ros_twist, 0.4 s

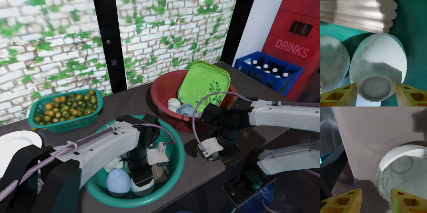R 127 -263 67, 4 -3 -100, 99 -13 4, 30. L 192 42 79, 0 1 -100, -100 7 0, 40. Camera -87 117 651, 65 -36 -67, -48 -88 0

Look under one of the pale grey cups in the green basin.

right_twist: {linear: {x: -0.002, y: -0.002, z: 0.169}, angular: {x: -0.01, y: 0.01, z: 0.00}}
right_gripper: {position: 0.030}
left_twist: {linear: {x: -0.003, y: 0.005, z: 0.166}, angular: {x: 0.01, y: -0.02, z: 0.00}}
left_gripper: {position: 0.000}
